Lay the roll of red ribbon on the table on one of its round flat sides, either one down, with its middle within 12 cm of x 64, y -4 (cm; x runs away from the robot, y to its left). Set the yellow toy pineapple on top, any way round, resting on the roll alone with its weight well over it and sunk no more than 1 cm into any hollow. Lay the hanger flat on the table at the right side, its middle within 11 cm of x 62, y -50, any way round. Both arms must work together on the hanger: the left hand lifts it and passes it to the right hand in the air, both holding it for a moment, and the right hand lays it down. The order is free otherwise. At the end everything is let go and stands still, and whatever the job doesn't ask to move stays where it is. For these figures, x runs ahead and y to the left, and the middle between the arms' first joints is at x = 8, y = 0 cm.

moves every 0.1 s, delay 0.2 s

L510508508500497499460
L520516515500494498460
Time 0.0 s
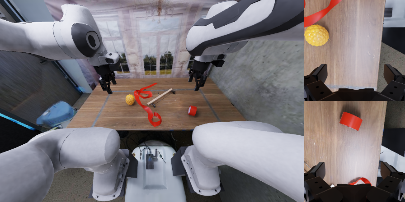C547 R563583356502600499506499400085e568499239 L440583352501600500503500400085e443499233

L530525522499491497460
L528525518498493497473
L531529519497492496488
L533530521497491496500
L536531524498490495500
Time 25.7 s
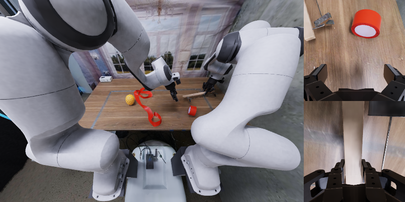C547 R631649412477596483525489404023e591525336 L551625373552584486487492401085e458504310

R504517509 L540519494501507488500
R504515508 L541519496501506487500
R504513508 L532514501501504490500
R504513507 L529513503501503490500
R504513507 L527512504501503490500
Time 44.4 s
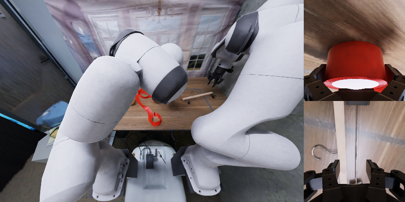C547 R633622410478596485526490404042e588513326 L508654408453571552426500433085e498526305

L509483487
L510481485
L508466483499500500500
L504452481498500499500
L487455482496498495500
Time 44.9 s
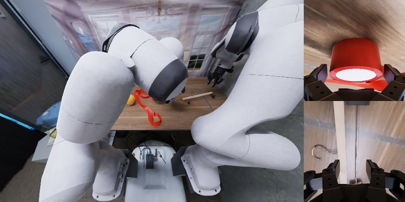C547 R633622410478596485526490404042e588513326 L511649405453572552426500433085e495522303

L471462482493496491500
L461475483492495490500
L452485486490495489500
L451491488490495487500
L451494489490495487500
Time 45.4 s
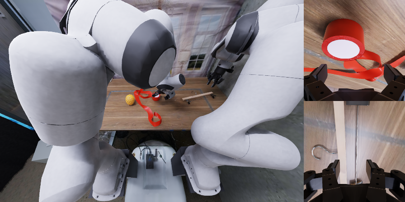C547 R633622410478596485526490404042e588513326 L505636400456578545429501429085e484510299

L463496491493496489500
L465495491493496489500
L465495490493496489500
L461495490492495488500
L467495493494496490500
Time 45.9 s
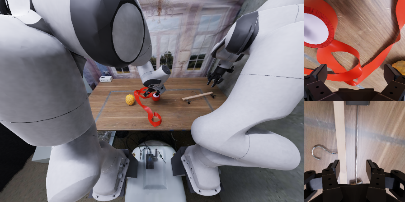C547 R633622410478596485526490404042e588513326 L489634397464588532435502424085e470502300

L465494493494496489500
L464493492494496488500
L461493490493495487500
L468494493495497490500
L466493493494496490500
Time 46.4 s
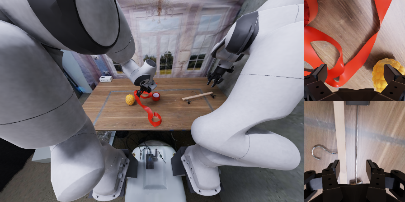C547 R633622410478596485526490404042e588513326 L474633394474594521441502419085e460499299

L466493493494496489500
L463494492493495488500
L467495493494496491500
L469494494495496492500
L475495494495497493500
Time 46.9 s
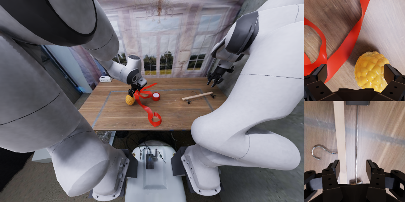C547 R633622410478596485526490404042e588513326 L460631392487599510447502415085e451496297

L479495495496497494500
L481496496496498495500
L483496498497498496500
L486497499497498497500
L487497500498498497500
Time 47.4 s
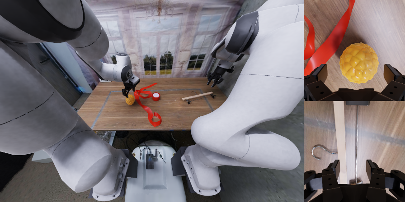C547 R633622410478596485526490404042e588513326 L451629389495600504451501413085e447495295

L488497501498498498500
L488496502499499498500
L487496503498499498500
L489496504
L491496505
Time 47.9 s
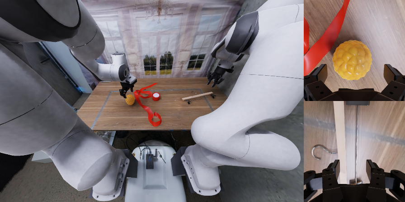C547 R633622410478596485526490404042e588513326 L447629388499600501452500412085e445495295

L493496506
L495497507
L496497506
L497499504
L499501502
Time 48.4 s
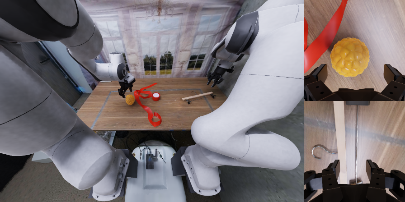C547 R633622410478596485526490404042e588513326 L445628388500600500453500412085e445495294

L500502501
L501503500
L501503500
L501503501
L500503501
L500503501
L499503501
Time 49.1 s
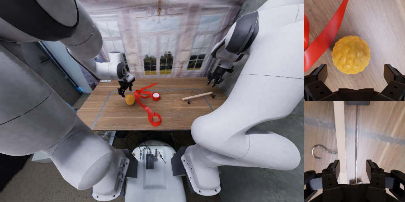C547 R633622410478596485526490404042e588513326 L445628389500600500453500412085e445495295

L499503501
L499502501
hold
hold
L500499502
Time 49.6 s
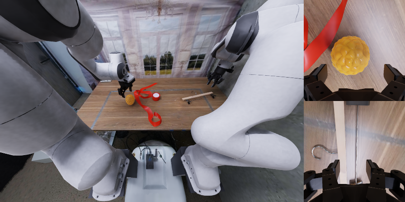C547 R633622410478596485526490404042e588513326 L445628388500600499453499412085e445495295

hold
hold
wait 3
L502508502
L503516504
L504523505
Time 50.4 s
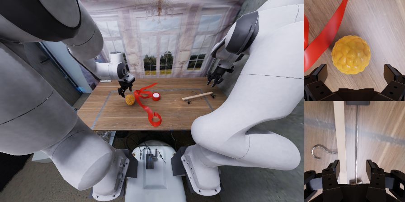C547 R633622410478596485526490404042e588513326 L445628389500600499453499412085e445495296

L505528506
L504528505
L503526504
L502523503
L501521503
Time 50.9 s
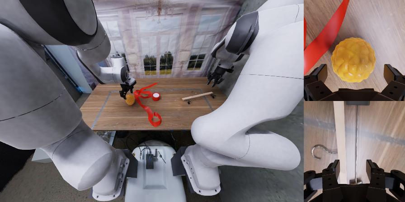C547 R633622410478596485526490404042e588513326 L446636390500600500453499411085e449498301

L500518502
L499516502
L499515502
L499513502
L499510502
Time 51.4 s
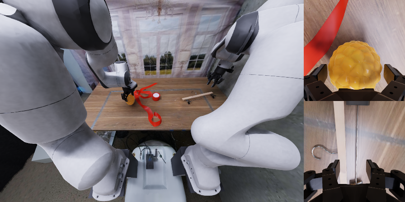C547 R633622410478596485526490404042e588513326 L447643390499600499453499412085e453501306

L499509502
L500509502
L500507502
L500507502
L500507502
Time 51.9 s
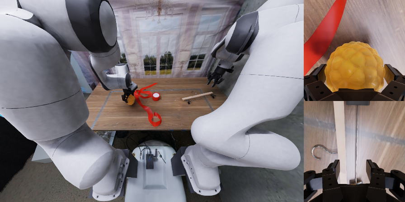C547 R633622410478596485526490404042e588513326 L446647390499600499453499412085e454502309

L500505502
L500503502
L500502501
hold
hold
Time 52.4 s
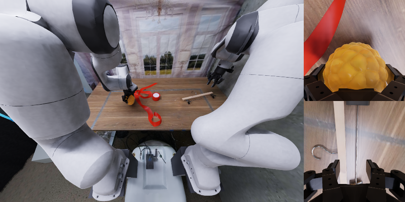C547 R633622410478596485526490404042e588513326 L446649390499600499453499412085e455503311

hold
hold
hold
hold
hold
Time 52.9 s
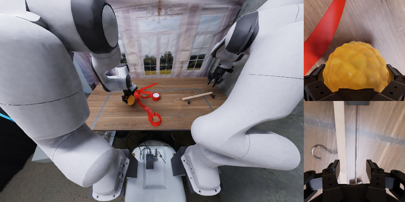C547 R633622410478596485526490404042e588513326 L446649391500600499453499412085e454503311

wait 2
L500499500500500500460
L500499500500500500460
L500499500500500500460
L500500498500500500460
L500501498500500500460
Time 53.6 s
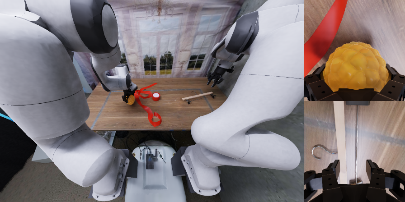C547 R633622410478596485526490404042e588513326 L446649391500600500453500412079e454503311

L500501498500500500460
L500501498
L500501498
L500501498
L500501498
L500477498
L501454498
L511441501
L522432503
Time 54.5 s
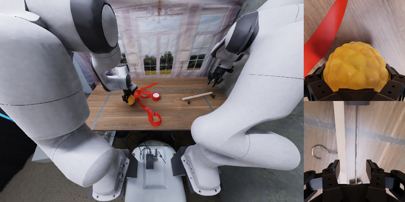C547 R633622409478596485526490404042e588513326 L446648391500600500452500412078e454503310

L536444506
L542460507
L544476509
L531487507499498503490
L530491509499498504490
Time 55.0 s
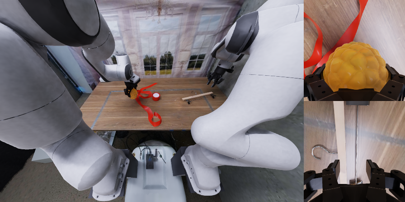C547 R633622409478596485526490404042e588513326 L457631394503600501452502413078e450497300

L531493512499498504490
L536494516498498504490
L529495515498498504490
L532496517499498504490
L534496518499497504490
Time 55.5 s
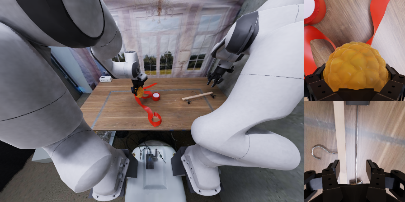C547 R633622409478596485526490404042e588513326 L471629395504600501451502413078e454498300

L540495518499497504490
L533495516499497504490
L535495517499498504490
L536496518499497504490
L540495519499497503490
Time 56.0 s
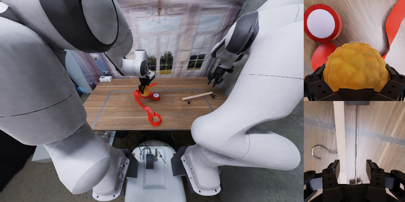C547 R633622409478596485526490404042e588513326 L485628399503600501451502413078e459500303

L532495517499497503490
L534498518499497503490
L534499518499497503490
L535500518500497503490
L529500515500497503490
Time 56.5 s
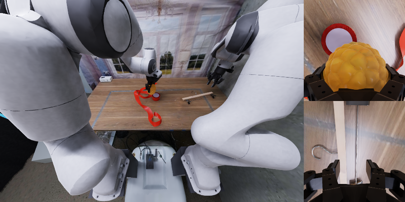C547 R633622410478596485526490404042e588513326 L499627403502600500450501413078e464504307

L520507512500496503490
L511511509499496502490
L505514508499496502490
L503513508500496502490
L504510509500497501490
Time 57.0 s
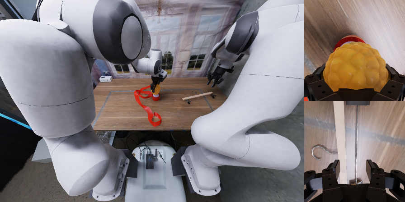C547 R633622409478596485526490404042e588513326 L508631405501600500450500413078e469508310

L505507509501497501490
L505506509501497501490
L505505510501497501490
L504505510501496500490
L504503510501496500490
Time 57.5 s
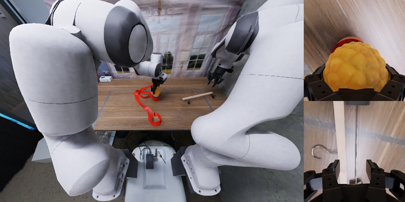C547 R633622409478596485526490404042e588513326 L508636405500600499450499413078e471510313

L503501509501496500490
L503498509501497501490
L502497509501497501490
L502497508501497501490
L502497508501497501490
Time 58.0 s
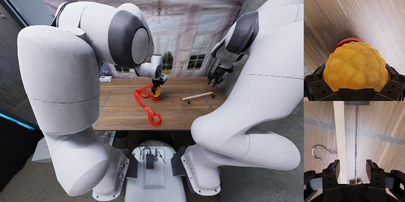C547 R633622409478596485526490404042e588513326 L509638406500600499451499413078e472511314

L501497507
L500498505
L499499503
L498500501
L497499499
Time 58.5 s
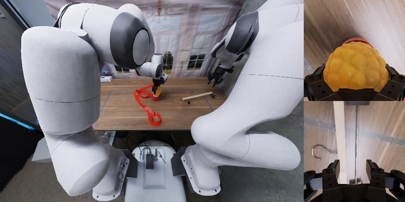C547 R633622409478596485526490404042e588513326 L510637408501600500453501412078e473512314

L497499499
L498499499
L499499499
hold
hold
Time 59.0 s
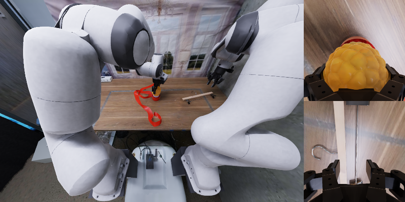C547 R633622409478596485526490404042e588513326 L509637408500600500453500412078e473512315

hold
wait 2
L499499499500500500514
L499499499500500500507
L499499499500500500507
L499499499500500499506
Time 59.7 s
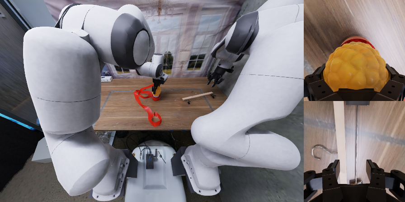C547 R633622409478596485526490404042e588513326 L509637408499600500453500412079e473512315

hold
hold
L500499499
L501499498
L501499498
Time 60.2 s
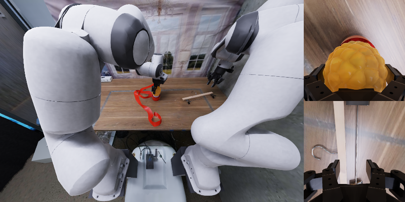C547 R633622409478596485526490404042e588513326 L509637408499600500453500412085e472512315

L501499498
L501499499
L500496499
L500493499
L500489499
L499487498
L499485497
L498483497
L498480497
L497477497
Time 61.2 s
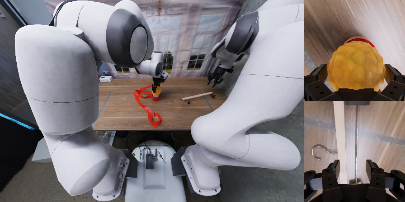C547 R633622409478596485526490404042e588513326 L510633408501600501453501412085e471510313

L496465498
L496454499
L496445500
L496440501
L496457501
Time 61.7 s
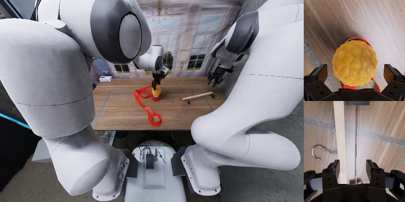C547 R633622409478596485526490404042e588513326 L510622408502600500452501412085e468507310

L496476501
L496494502500499503500
L496504502499499503500
L497506502499499503500
L498506503500499503500
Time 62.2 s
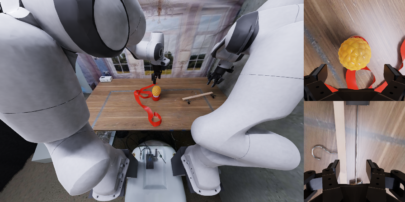C547 R633622409478596485526490404042e588513326 L510608407502600500452501412085e464502305

L500505504
L502503504
L503501504
L503499504
L502498503
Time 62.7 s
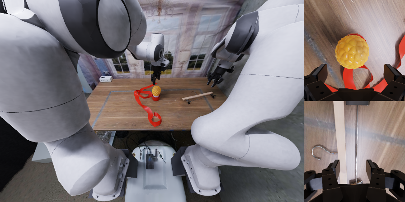C547 R633622409478596485526490404042e588513326 L509610407500600499453499412085e464503305

L501499501
hold
hold
hold
hold
